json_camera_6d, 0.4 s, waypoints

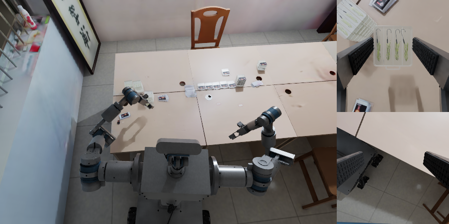R 448 144 1295, -5 28 96, 84 -51 19, 93. L -145 -59 1514, 30 19 93, 66 66 -35, 65. Camera 1388, 2 -49 -87
{"right": {"position": [0.448, 0.144, 1.295], "rotation": [-0.539, -0.816, 0.210, 0.841, -0.506, 0.191], "gripper": 0.093}, "left": {"position": [-0.145, -0.059, 1.514], "rotation": [0.688, -0.721, -0.074, 0.659, 0.665, -0.352], "gripper": 0.065}}

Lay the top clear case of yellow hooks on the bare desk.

{"right": {"position": [0.446, 0.141, 1.294], "rotation": [-0.539, -0.816, 0.209, 0.841, -0.506, 0.191], "gripper": 0.093}, "left": {"position": [-0.138, 0.006, 1.529], "rotation": [0.856, -0.469, -0.217, 0.337, 0.825, -0.454], "gripper": 0.059}}
